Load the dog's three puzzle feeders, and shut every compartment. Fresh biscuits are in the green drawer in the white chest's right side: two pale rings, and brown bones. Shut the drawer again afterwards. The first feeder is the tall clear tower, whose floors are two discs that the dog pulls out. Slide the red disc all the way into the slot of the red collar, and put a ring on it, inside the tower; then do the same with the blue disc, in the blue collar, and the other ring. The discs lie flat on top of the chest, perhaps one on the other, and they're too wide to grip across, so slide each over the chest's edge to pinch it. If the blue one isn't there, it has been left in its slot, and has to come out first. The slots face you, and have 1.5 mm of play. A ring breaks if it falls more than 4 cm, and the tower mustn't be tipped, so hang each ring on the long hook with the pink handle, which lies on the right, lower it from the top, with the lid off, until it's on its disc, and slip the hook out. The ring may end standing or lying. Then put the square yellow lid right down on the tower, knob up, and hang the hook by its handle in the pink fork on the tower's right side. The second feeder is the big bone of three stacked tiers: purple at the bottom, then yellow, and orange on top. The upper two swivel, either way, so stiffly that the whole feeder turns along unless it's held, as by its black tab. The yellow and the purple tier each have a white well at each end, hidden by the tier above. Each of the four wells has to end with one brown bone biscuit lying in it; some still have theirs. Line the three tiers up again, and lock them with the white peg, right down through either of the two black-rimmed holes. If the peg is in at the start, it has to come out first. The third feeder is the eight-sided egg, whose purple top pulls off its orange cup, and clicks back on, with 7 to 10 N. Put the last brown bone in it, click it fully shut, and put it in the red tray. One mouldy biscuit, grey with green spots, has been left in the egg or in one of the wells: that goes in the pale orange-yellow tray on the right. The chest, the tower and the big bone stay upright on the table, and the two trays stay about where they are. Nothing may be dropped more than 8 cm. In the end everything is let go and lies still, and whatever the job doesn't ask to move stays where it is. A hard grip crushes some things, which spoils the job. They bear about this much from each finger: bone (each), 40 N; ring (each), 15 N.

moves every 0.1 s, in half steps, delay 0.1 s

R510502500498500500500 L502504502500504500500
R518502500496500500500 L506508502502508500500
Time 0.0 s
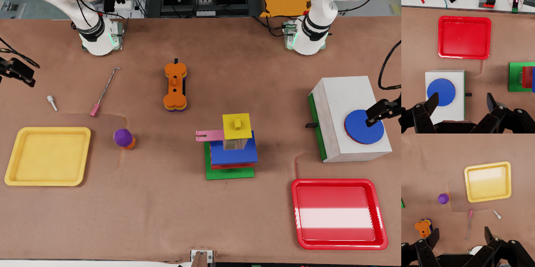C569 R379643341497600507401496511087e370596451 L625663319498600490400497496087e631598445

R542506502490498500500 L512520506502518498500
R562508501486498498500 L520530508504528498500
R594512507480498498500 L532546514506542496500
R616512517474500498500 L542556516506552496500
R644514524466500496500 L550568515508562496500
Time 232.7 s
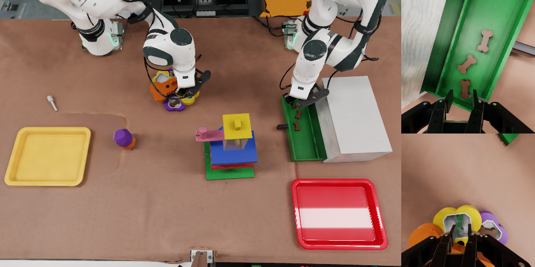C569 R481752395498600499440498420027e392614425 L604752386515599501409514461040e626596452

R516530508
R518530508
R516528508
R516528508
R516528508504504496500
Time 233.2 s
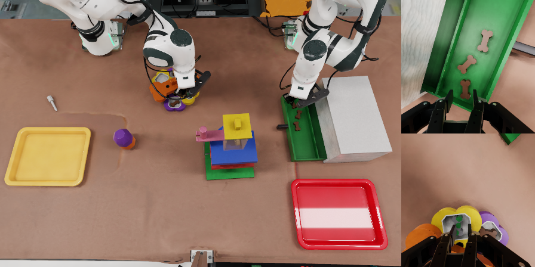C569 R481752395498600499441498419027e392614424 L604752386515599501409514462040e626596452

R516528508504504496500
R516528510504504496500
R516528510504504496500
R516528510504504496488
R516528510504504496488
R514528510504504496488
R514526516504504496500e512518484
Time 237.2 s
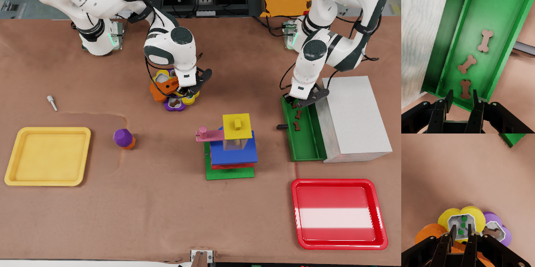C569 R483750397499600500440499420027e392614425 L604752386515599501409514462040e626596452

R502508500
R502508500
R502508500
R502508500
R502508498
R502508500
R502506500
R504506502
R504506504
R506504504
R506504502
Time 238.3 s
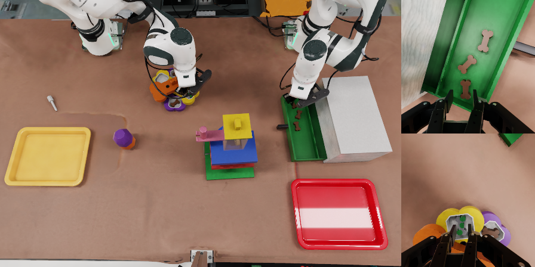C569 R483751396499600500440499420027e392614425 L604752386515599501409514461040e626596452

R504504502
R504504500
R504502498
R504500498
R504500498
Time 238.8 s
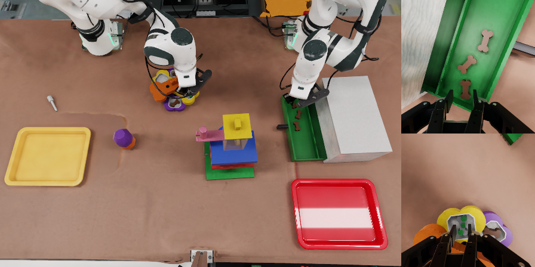C569 R483751397499600500439500420027e392614424 L604752386515599501409514461040e626596452

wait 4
R502502502
R504506502
R504510502
R502514500
R502516498
R502518496
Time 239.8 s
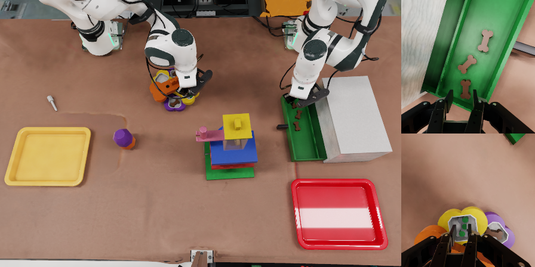C569 R484753398499600501439501420027e393615424 L604752386515599501409514461040e626596452

R502518496
R502518496
R500512494
R500510496
R502506496
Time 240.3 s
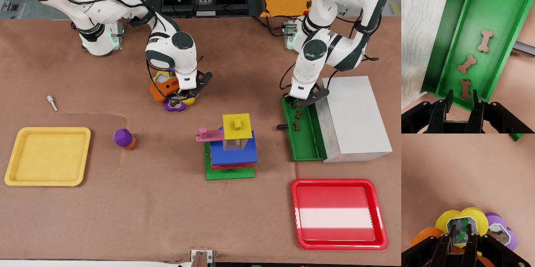C569 R483755397499600502439501421027e393616423 L604752386515599501409514462040e626596452

R502506498
R502504498
R502504498
R502504498496498500488
R500504498498498500488
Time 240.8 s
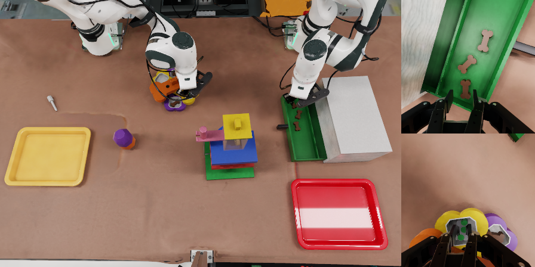C569 R484755397499600500440500420022e393616422 L604752386515599501409514462040e626596452

R500502500500498500488
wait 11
R498484498 L500512500
R498468498 L500524500
R498446500 L500534498
R498426504 L500544496
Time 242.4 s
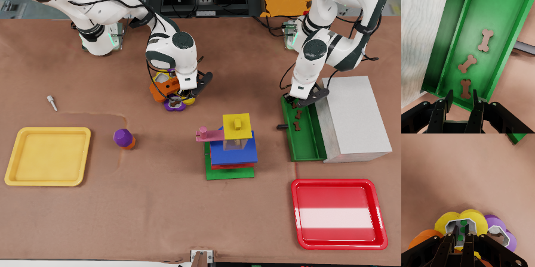C569 R484754396500600500440500420017e393616423 L604752386514599500409513461040e626597451

R496400506 L500548494
R496378506 L502548494
R486358502496502502500 L502542492
R472348502496504502500 L502534492
R426366485496514504500 L500526490
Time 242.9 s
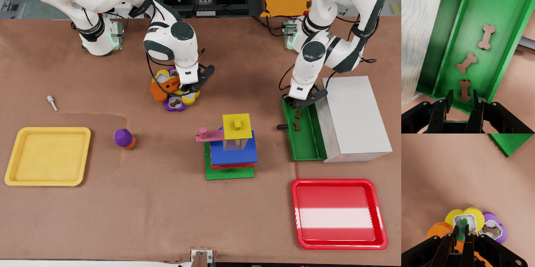C569 R486737396502600502440503420017e388610429 L604756387514599500409513461040e624597449

R386388467494524504500 L500522488
R339430448494534506500 L500520488
R309462438494540508500 L500520488
R295484436492542510500 L500518488500500500477
R297488436492544508500 L502516490500500498477
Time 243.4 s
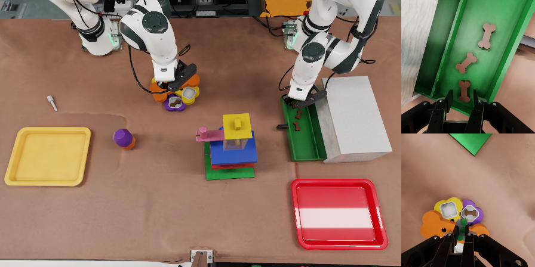C569 R464723384502600504426504433017e382599447 L604758387514599500409513461039e623598447

R305486434490546506500 L502510490500500498477
R311482432490546504500 L502504494500500500494
R317480432490546502500
R321480432492546502500
R323480434492546500500 L502486500
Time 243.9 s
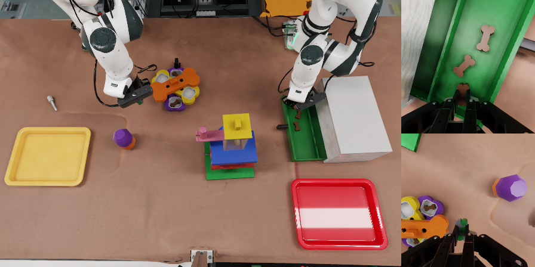C569 R429722369500600503410501456017e380596458 L604759386514599500409513461017e622598446

R327480434494546500500 L502470500
R331480436494544498500 L502434502
R333480434494544500500 L502400504
R335480432494544500500 L472364514502502502500
R339480428496544500500 L440338527500506504500
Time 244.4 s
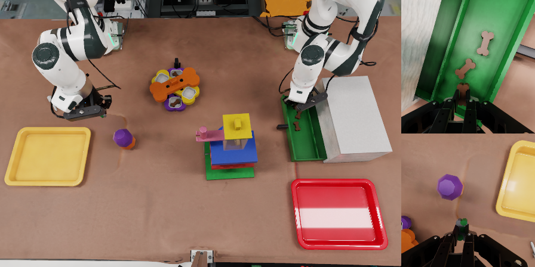C569 R395721355500600502401500483017e375596456 L605753383516599500409515460017e624597450

R345488422496542500500 L383362547500510508500
R351500418498542498500 L339396566500514510500
R365526420500540498500 L315434576502514510500
R377546419502536498500 L307460576502514508500
R401572425500530496500 L309472570504512506500
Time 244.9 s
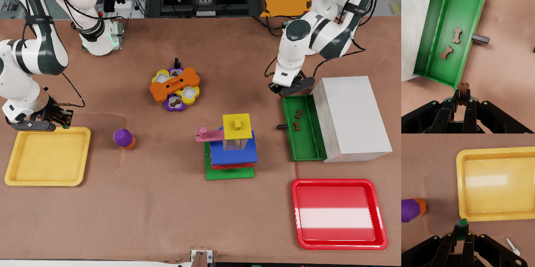C569 R361723341498600500400498508017e364599446 L574734391511599495405509469017e627595461

R421590429500524496500 L311476562504510504500
R443604437498516496500 L311482556506510504500
R459610444498512498500 L307486552506510502500
R469610450498508498500 L305488550506510502500
R473610452498506500500 L305490550506510502500
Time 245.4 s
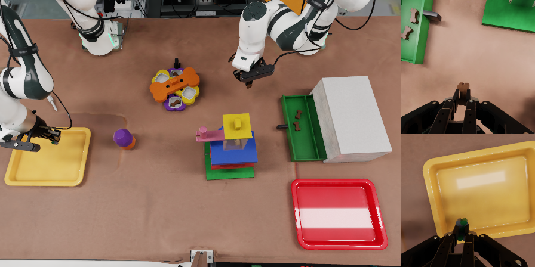C569 R349741334500600501401500514017e353607431 L542732399508599493403506476017e616597458

R477598456e475560426 L303492550506510502500
R482586458e483556434 L303492550506510502500
R492552466 L301492550506512502500
R500522474 L301492548506512500500
R502498480 L300492544504512500500e389574455
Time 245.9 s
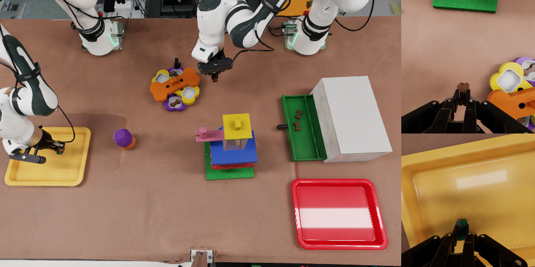C569 R345758329501600501401501515017e347616420 L502732408504600492401503485017e595607450

R502484484 L300492542502512500500e386584459
R502482488 L298492538500512500500
R504484492 L298490536500512500500
R504488496 L306498534500512500500
R502490500 L312504536500512500500
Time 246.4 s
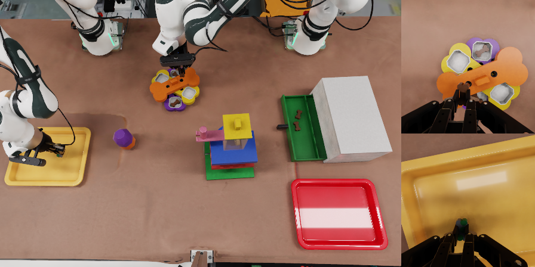C569 R346758327500600500401500516017e347617419 L467733414502600491400501493017e576623445

R498490502 L358534528500508500500
R496490504 L400560519
R496492506 L446574511
R498496506 L474572502
R500500508 L484536500
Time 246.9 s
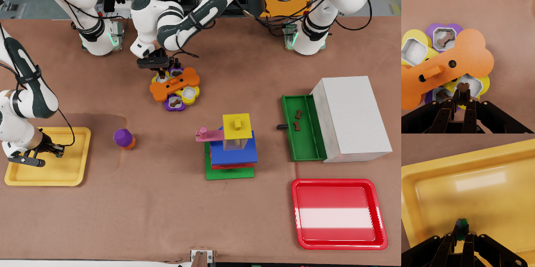C569 R345756326500600499401500517017e347617420 L453747417502600491400502496017e563639445

R502502510 L486502502
R502502510 L486476506
R502500508 L488464508
L490464510
L494468510
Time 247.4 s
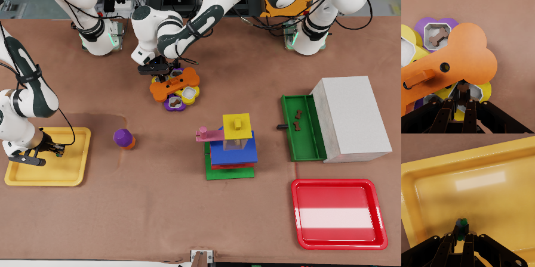C569 R346757327499600500401499516017e348616420 L452751416501600491400501495017e561644444

L498472510
L506478508
L510486506
L510492504
L510498502
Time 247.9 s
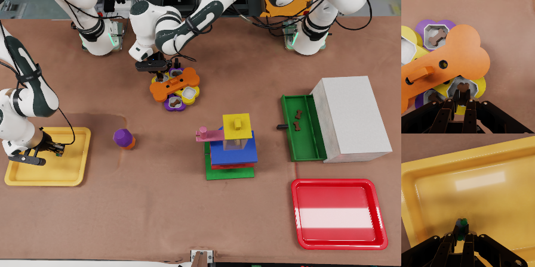C569 R345756328499600500401499516017e348616420 L451747417501600490400501496017e561643445

L508502504
L506504504
L506504504
L504502502
hold
